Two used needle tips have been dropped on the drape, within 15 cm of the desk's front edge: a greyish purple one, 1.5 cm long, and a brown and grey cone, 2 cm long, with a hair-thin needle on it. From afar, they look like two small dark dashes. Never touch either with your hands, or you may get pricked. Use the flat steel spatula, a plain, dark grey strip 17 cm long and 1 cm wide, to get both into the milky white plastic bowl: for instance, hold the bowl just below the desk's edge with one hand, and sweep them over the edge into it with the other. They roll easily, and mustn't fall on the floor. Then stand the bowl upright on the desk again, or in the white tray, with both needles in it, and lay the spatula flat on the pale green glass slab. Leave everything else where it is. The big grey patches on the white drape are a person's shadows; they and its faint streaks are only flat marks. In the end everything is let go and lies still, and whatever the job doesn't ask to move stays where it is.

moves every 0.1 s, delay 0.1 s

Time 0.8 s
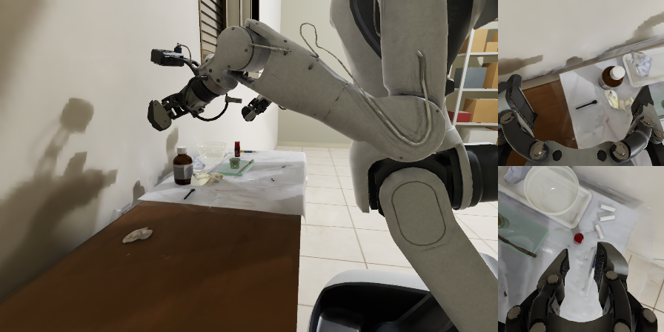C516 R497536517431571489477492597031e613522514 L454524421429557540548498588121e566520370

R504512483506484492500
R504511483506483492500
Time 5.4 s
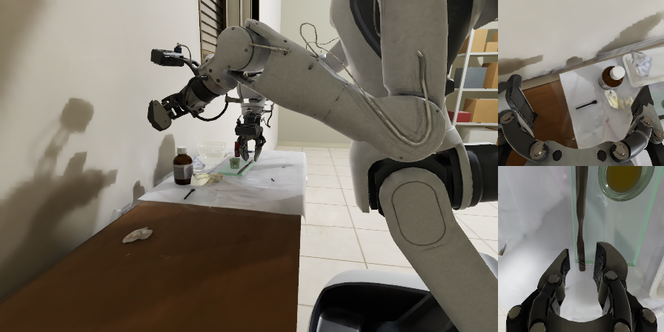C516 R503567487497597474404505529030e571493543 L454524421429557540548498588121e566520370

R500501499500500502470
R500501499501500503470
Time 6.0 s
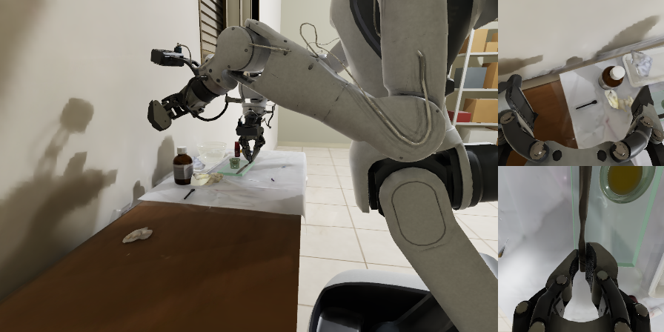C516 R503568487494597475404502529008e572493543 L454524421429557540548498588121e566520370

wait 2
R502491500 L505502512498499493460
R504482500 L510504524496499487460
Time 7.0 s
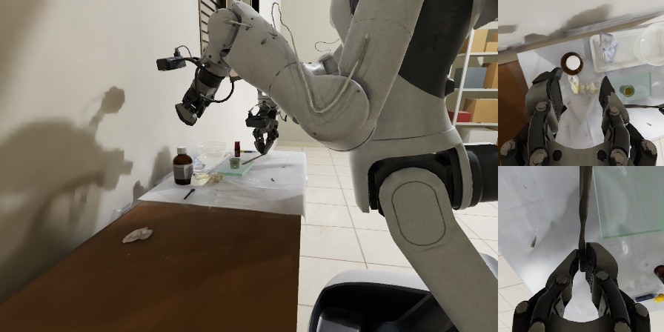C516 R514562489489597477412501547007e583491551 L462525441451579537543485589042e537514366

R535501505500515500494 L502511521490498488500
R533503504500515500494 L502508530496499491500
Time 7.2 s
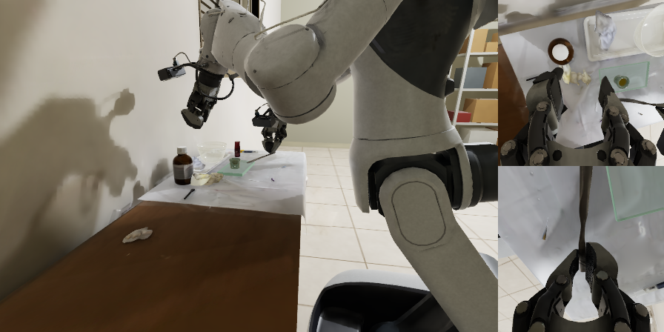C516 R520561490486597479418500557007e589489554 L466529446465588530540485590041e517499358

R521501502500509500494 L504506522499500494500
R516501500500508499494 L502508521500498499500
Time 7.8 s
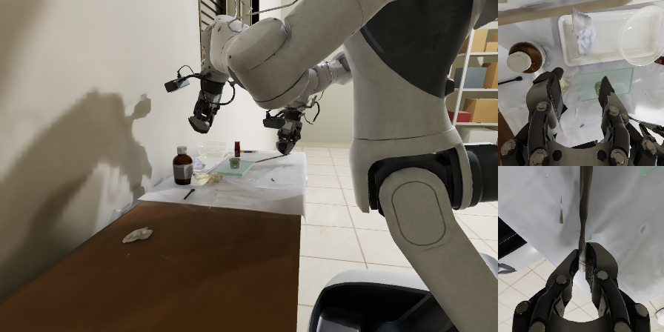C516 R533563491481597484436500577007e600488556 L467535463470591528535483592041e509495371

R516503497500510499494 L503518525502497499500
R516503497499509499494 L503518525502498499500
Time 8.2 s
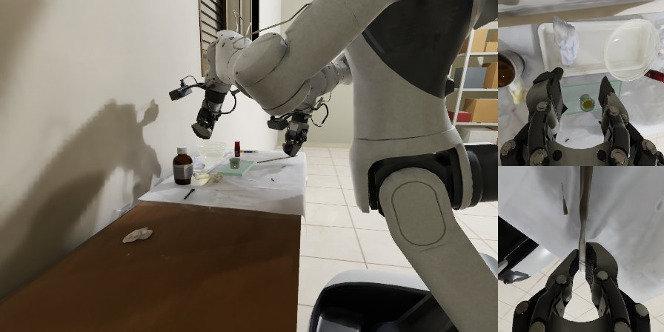C516 R539565491479597487449500586007e604488556 L467542473468590530531481593041e512499380

R509502497499505499494 L502510514
R507501499499504499494 L501508511501499500500e510508513
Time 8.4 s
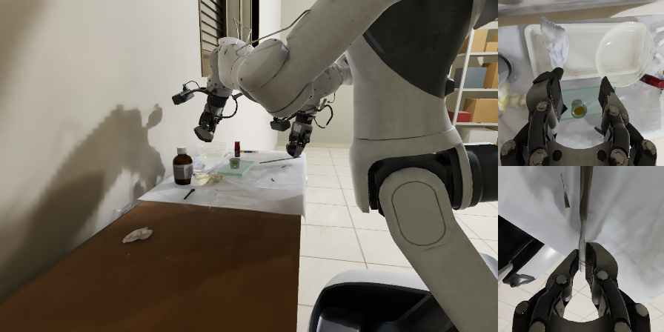C516 R541565491478597488454500589007e605489556 L467544477468590530530480593041e513500384

R506501499500505500494 L500509512e513510514
R506501499500505501494 L503510512501498499500
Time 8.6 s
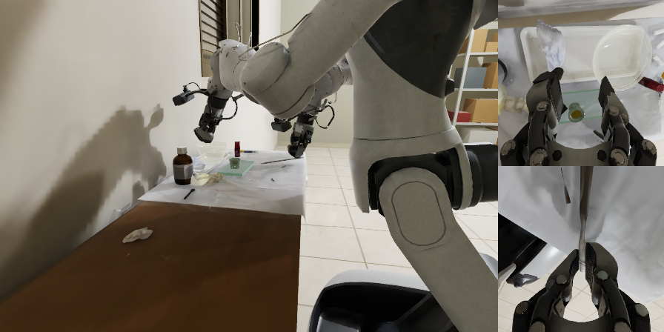C516 R542566491479597489456501590007e606489556 L467545479467590530530480593041e514501386

R506501498500504500494 L502507510
R506500498500503500494 L501505508
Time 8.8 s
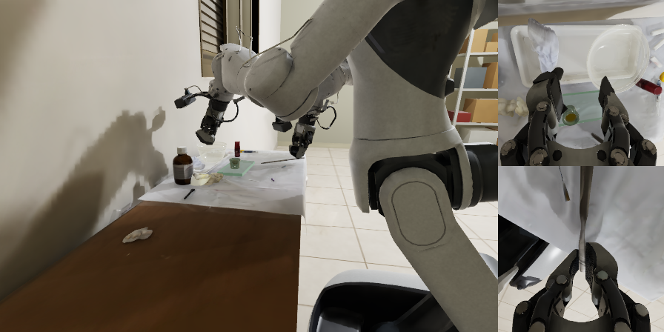C516 R543566491478597490460501592007e607489556 L467547482467589530529479593041e517503390

R504500498499502500494 L500505506501499500500e510507509
R504500498499502500494 L500504505e512508509
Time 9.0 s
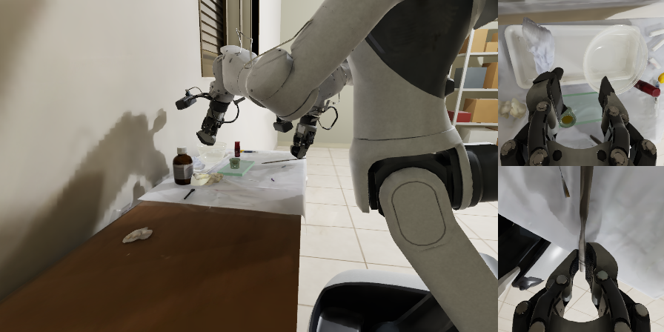C516 R544566491478597491462500593007e607489556 L468548483467590530528479593041e517503391

R503500500 L503506506
R502500499500502500494 L502505506
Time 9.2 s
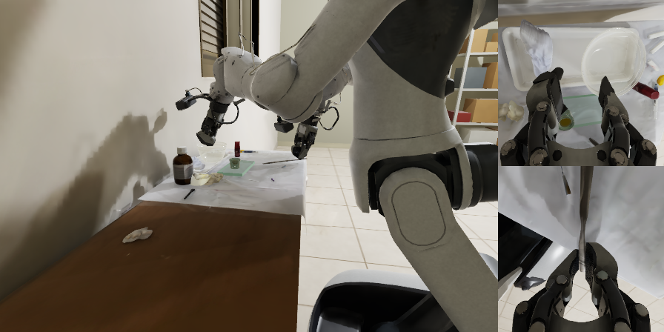C516 R545567490478597490464501593007e608489556 L467549485467589531528478594041e520504393

R502500499 L500504505500499500500
R502499498 L500502502e507504505
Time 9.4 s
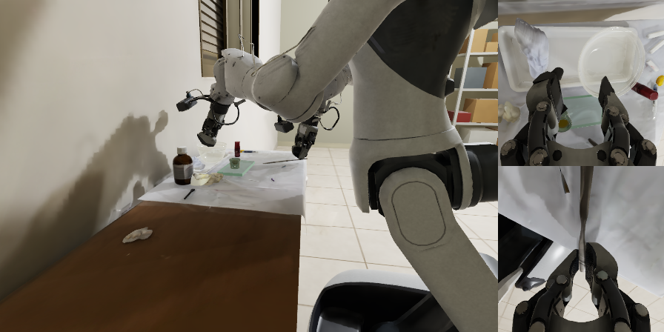C516 R546567491478597491465501594007e608489556 L468550486467589531528478594041e521505394

R501499498 Le507504503
hold
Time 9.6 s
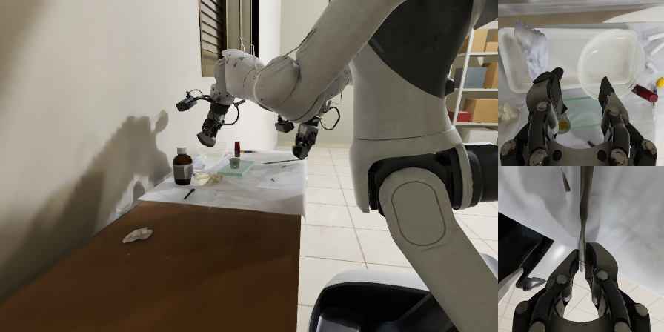C516 R546567490478597491465501594007e608489556 L467550486466589530527478594041e522505395

hold
hold
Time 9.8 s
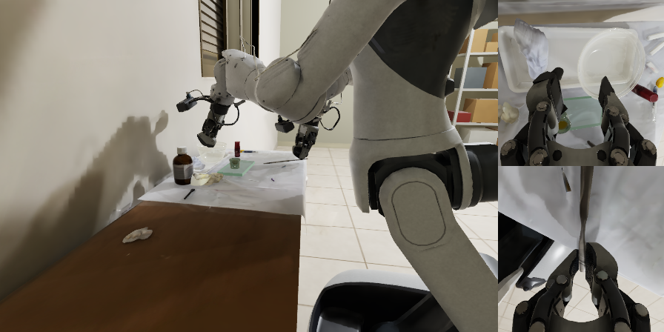C516 R546567490478597491465501594007e608489556 L467550486466589530527478594041e522506396

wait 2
L497507502
L493513504
L495511501
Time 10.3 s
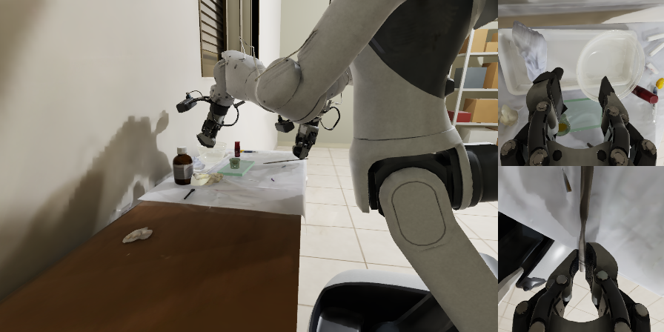C516 R546567490478597491465501594007e608489556 L467552487466589531528478594041e523506396

L496509501e510504508
L496510503e511505510
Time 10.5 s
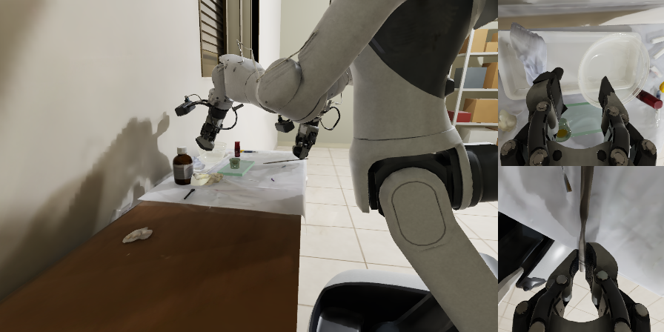C516 R546567490478597491465501594007e608489556 L466553487466589530527478594041e523506397

L498512503
L498507501
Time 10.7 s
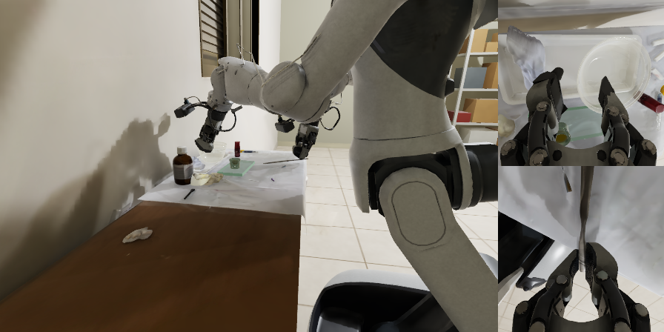C516 R546567490478597491465501594007e608489556 L465555488466589531527478594041e525507400

L498505501
L498505502
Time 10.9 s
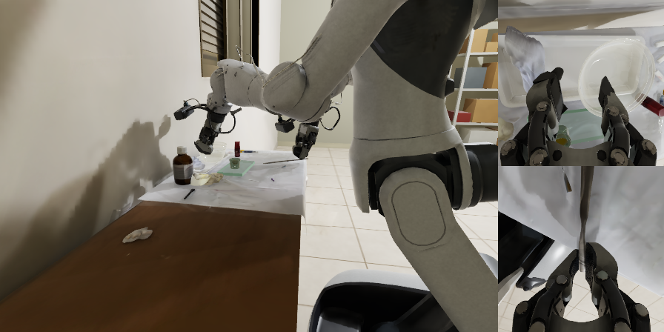C516 R546567490478597491465501594007e608489556 L464557488466589530527478594041e526507400

L498506502e508502507
L497506502e508502508
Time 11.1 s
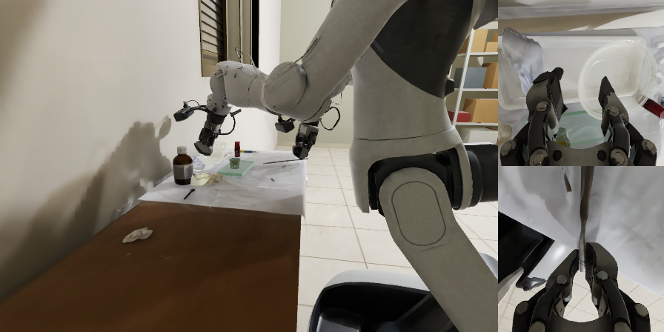C516 R546567490478597491465501594007e608489556 L464558488466589531527478594041e526507401

L499508502
L499506501
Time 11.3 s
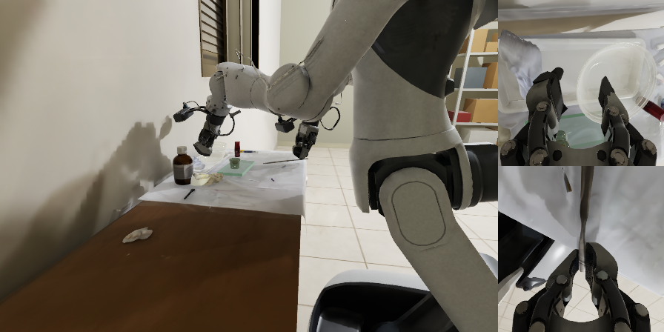C516 R546567490478597491465501594007e608489556 L463559489466589531527478594041e528507403

L500503500
hold
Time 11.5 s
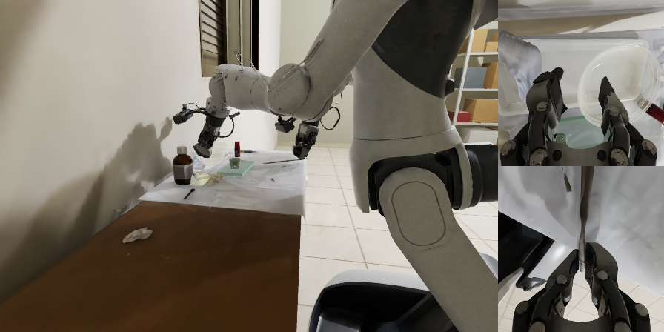C516 R546567490478597491465501594007e608489556 L463560489466589530527478594041e528507403

hold
hold
L499501500501500500460
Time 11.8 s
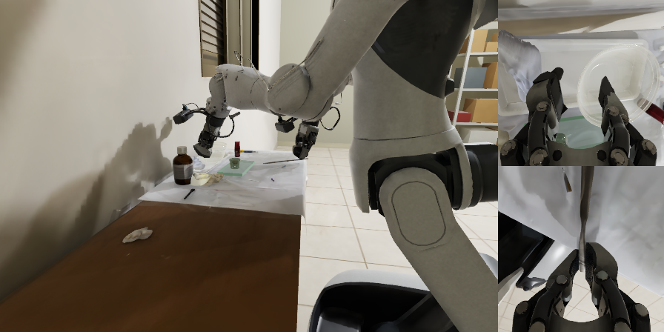C516 R546567490478597491465501594007e608489556 L463560489466589531527478594041e528507403

L500501500500500500460
L500501499500500500473
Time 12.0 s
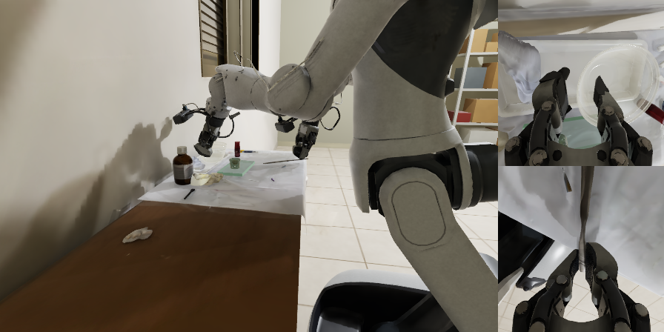C516 R546567490478597491465501594007e608489556 L463560489466589531527478594018e528507403

L500500500500500500493
hold
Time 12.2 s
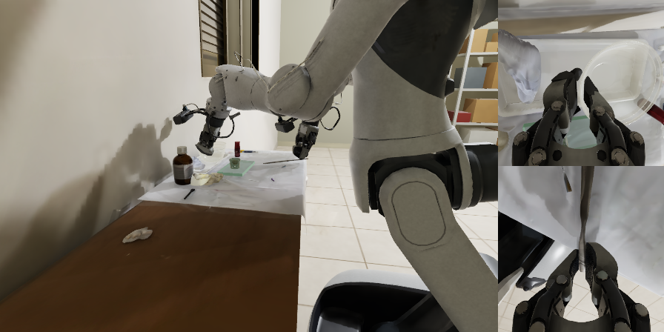C516 R546567490478597491465501594007e608489556 L463560489467589531527478594002e528507403

hold
hold
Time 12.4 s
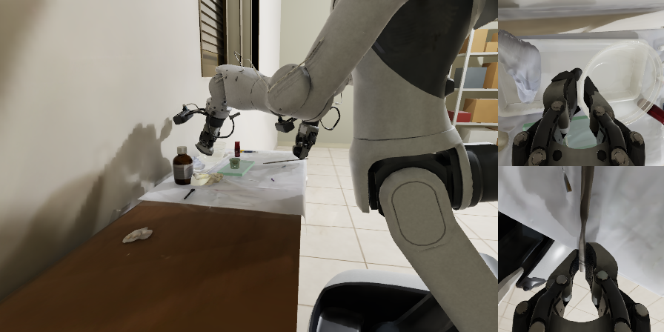C516 R546567490478597491465501594007e608489556 L463560489467589531527478594002e528507403

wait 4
L500485500
L501471499
L504462494
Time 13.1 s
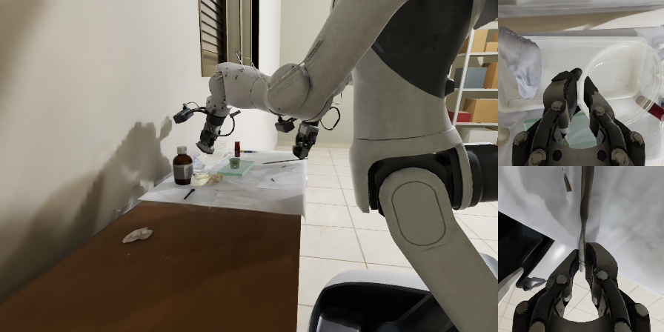C516 R546567490478597491465501594007e608489556 L464559489468590531527478594002e528507403

L510463489500502501499
L516477481500504501499
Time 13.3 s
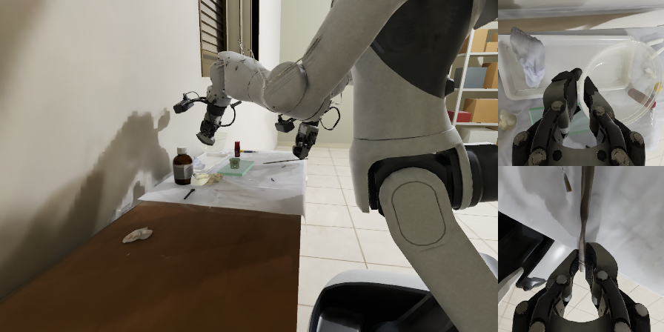C516 R546567490478597491465501594007e608489556 L466550487468589531527478594002e526507400

L520490475500505500499e509513474
L524499470499505499499e514515471
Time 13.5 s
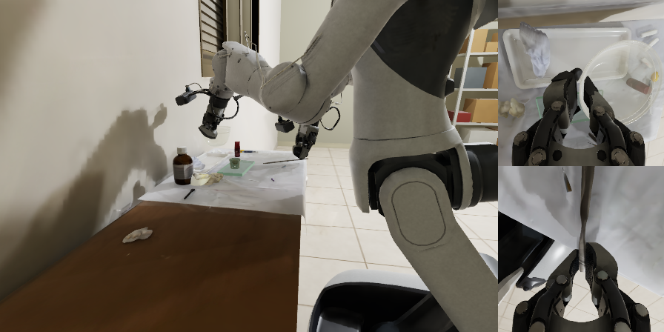C516 R546567490478597491465501594007e608489556 L469545483468589532531478593002e526508395

L515500483
L514500483500503500499
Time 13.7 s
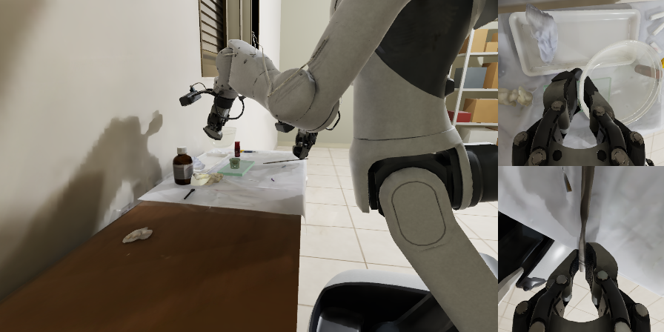C516 R546567490478597491465501594007e608489556 L473545478470590533533478592002e528510390

L521500477500504499499
L525502470499505499499
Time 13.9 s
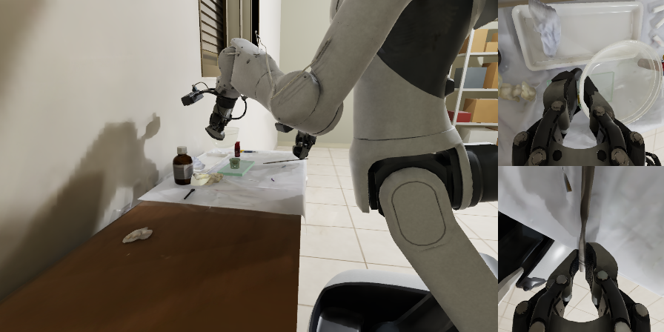C516 R546567490478597491465501594007e608489556 L476545475471590533535478591002e529512386

L517502481500504500499
L518501481500503499499
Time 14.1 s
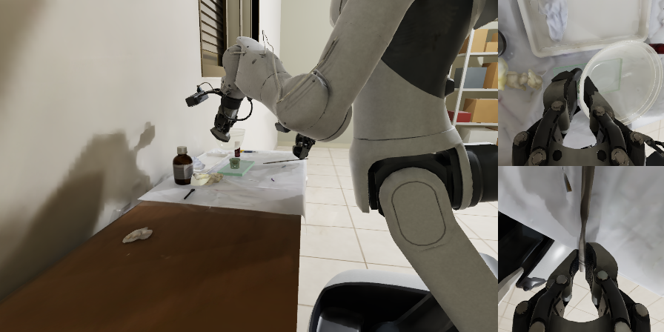C516 R546567490478597491465501594007e608489556 L480545470472590534538478590002e531513381

L523501477500504499499
L525502472499505499499
